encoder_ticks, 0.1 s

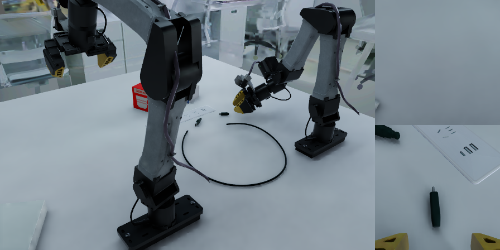R joints -8 95 27 17 -45 -46, 322 -231 41, 53 65 -55, 80 -60 6, 39. L joints 14 77 99 -84 7 11, 273 354 326, 48 -1 -88, 2 -100 2, 94. Camera -492 598 589, 71 -52 -48, -59 -81 0
1961,3124,2351,2237,1536,1526,39,2204,2921,3172,1089,2133,2168,94

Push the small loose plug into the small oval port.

1997,3191,2397,2243,1538,1525,40,2204,2921,3172,1089,2133,2168,94
